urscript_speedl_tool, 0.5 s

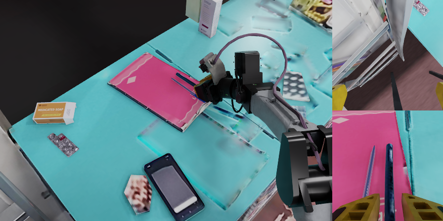R 103 673 617, -64 51 57, 67 1 74, 23. L -397 391 179, -2 90 43, 100 -1 6, 94. Camera 698, 0 79 61, 100 0 0

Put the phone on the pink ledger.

speedl(in_tool([0.069, 0.000, -0.039, -0.04, 0.07, -0.05]), a=5) # right
rq_move(190) # right
speedl(in_tool([0.000, 0.000, 0.000, 0.00, 0.00, 0.00]), a=5) # left
rq_move(0) # left
